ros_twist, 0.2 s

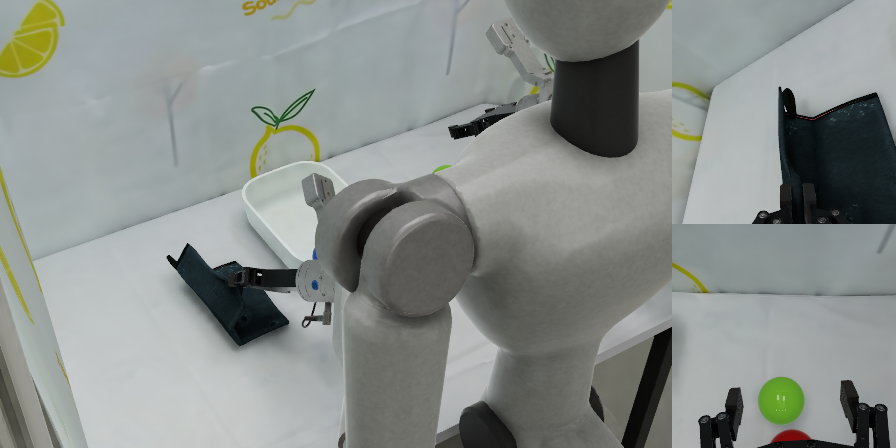R 469 -222 173, 82 10 -57, 14 -99 2, 71. L 403 219 82, 77 45 -45, 9 -78 -62, 9. Camera -552 573 1050, 67 -36 -65, -47 -88 0

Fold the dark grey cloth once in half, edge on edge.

right_twist: {linear: {x: 0.000, y: 0.000, z: 0.000}, angular: {x: 0.00, y: 0.00, z: 0.00}}
right_gripper: {position: 0.071}
left_twist: {linear: {x: 0.010, y: -0.090, z: -0.035}, angular: {x: 0.10, y: 0.03, z: -0.03}}
left_gripper: {position: 0.000}
